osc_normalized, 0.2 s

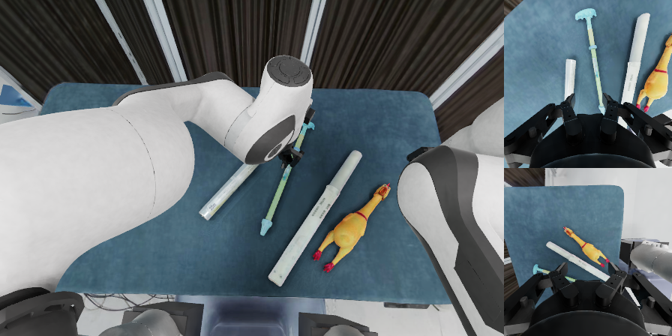R 333 -307 304, 0 0 -100, -100 -2 0, 85. L 460 -37 189, 2 1 -100, -48 -88 -2, 56. Camera 148 -12 850, 39 4 -92, 7 -100 -1

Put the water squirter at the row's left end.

[0.000, 0.000, 0.003, 0.000, 0.000, 0.000, -1.00, 0.064, -0.134, -0.195, 0.001, 0.001, 0.117, -0.32]
